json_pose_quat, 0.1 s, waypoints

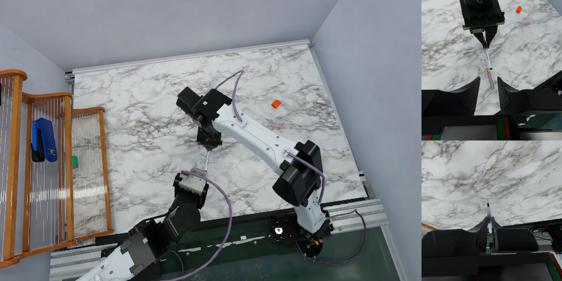R 313 -19 101, 1 -1 -100, -29 -96 0, 11. L 204 32 142, 75 -46 -48, -50 -86 5, 42. Camera 149 -1 766, 27 -4 -96, -16 -99 0
{"right": {"position": [0.313, -0.019, 0.101], "rotation": [0.003, 0.989, -0.145, 0.008], "gripper": 0.011}, "left": {"position": [0.204, 0.032, 0.142], "rotation": [0.151, 0.835, -0.212, 0.485], "gripper": 0.042}}

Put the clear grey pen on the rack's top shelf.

{"right": {"position": [0.313, -0.019, 0.098], "rotation": [0.004, 0.989, -0.148, 0.007], "gripper": 0.000}, "left": {"position": [0.212, 0.017, 0.131], "rotation": [0.147, 0.832, -0.169, 0.508], "gripper": 0.041}}
